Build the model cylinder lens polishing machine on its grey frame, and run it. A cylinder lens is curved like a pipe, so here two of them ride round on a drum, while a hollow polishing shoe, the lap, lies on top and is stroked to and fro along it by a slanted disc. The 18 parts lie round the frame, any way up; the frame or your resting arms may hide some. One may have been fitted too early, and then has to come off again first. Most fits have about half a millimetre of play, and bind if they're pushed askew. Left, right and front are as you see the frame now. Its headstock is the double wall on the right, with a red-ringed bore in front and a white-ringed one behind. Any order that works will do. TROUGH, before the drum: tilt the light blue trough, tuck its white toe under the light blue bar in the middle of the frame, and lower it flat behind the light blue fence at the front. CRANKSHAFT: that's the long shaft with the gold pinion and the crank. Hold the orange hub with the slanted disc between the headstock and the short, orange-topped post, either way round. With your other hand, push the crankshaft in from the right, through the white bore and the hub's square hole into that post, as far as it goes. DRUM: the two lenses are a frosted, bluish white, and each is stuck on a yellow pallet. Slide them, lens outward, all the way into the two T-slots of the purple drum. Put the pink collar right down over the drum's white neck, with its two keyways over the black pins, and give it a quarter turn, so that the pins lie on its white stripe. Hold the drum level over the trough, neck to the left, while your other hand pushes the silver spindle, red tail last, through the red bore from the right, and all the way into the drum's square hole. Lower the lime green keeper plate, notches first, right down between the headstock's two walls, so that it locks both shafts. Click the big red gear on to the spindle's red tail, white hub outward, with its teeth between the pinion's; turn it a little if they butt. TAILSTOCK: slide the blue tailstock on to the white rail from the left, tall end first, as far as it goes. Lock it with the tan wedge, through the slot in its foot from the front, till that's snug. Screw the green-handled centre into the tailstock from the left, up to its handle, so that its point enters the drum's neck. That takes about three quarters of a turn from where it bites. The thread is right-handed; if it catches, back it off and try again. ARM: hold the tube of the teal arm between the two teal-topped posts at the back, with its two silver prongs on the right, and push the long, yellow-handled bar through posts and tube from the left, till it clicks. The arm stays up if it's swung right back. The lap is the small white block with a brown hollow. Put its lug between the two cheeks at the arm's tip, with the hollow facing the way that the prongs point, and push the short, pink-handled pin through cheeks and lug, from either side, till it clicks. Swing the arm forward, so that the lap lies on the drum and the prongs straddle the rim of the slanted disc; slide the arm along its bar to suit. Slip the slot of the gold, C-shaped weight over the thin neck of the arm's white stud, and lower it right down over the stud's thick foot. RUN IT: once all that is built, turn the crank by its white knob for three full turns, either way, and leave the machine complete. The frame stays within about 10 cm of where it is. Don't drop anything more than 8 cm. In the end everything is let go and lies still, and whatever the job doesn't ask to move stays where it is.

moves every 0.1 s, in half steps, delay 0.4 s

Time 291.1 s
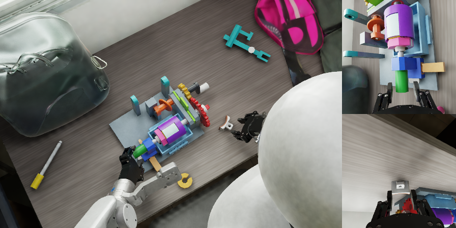C572 R549794338456586526449500414035e636688347 L475789318512567573543562435040e439695214

hold
hold
hold
hold
L499498502500500500460
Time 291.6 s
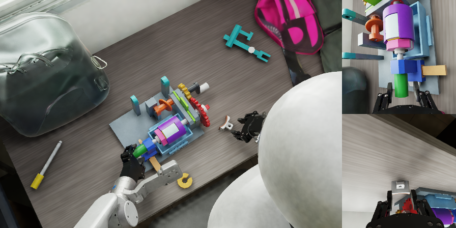C572 R549794338456586526449500414035e636688347 L476790319512567573543562435040e440697215

L499498502500500500460
L500498500500500500472
L500500500500500500477
L500500500500500500477
L500500500500500500477
hold
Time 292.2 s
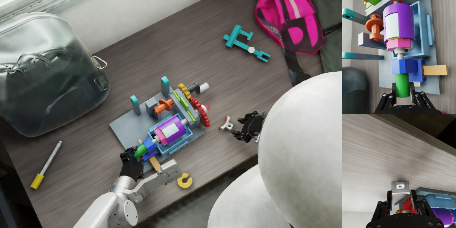C572 R549794338456586526449500414035e636688347 L476790319512567573543562435024e440697215

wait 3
L502500501514502508490
L501500503527502513490
L504502500530502515490
L503502499529500517490
L503500499530500520490
L503500499530500520490
L503500499530500520490
L503502499530500520490
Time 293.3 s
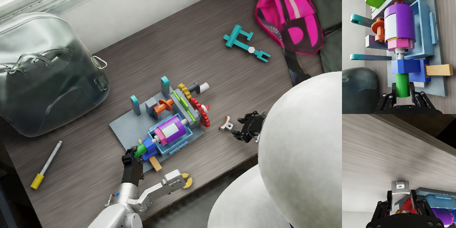C572 R549794338456586526449500414035e636688347 L475789320506552585534579449024e442701214

L502500501531500518490
L502500501530500520490
L502500501516500512490
hold
Le509506493
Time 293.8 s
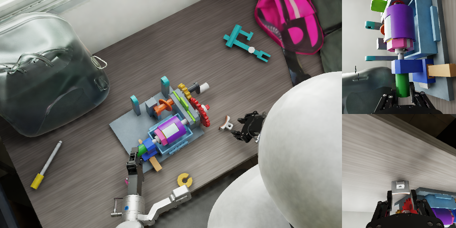C572 R549794338456586526449500414035e636688347 L476789320499527596518595473024e448708214

Le509506493
hold
hold
hold
L503500499500500500514
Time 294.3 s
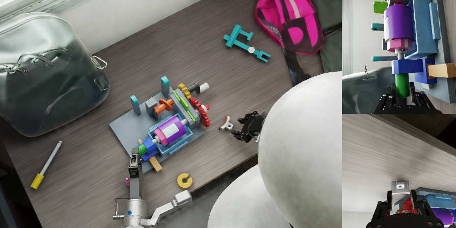C572 R549794338456586526449500414035e636688347 L476789320498520598513597480025e451712215

L503498499500502500510
L503498499500502500509
hold
hold
hold
hold
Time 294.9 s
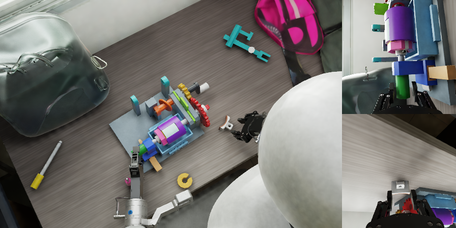C572 R549794338456586526449500414035e636688347 L476789320498520598513597480034e451712214

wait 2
R499500502500502500494 L500496477
R499500502500502500494 L499492453
L494476448490494494500
L491458456482490487500
L473446468480486483500
L456450472478486482500
L460460481484490488500
L455466485484490488500
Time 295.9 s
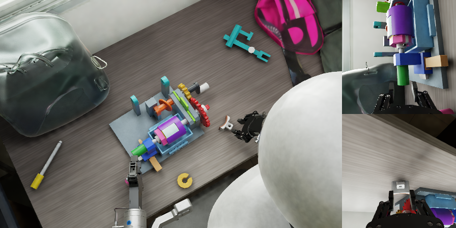C572 R549794338456586526449500414029e636688347 L475784311496526596518595475034e448704209

L444470486480486483500
L446470489484488488500
L445474491484490488500
L437480489481488484500
L441480493485488489500
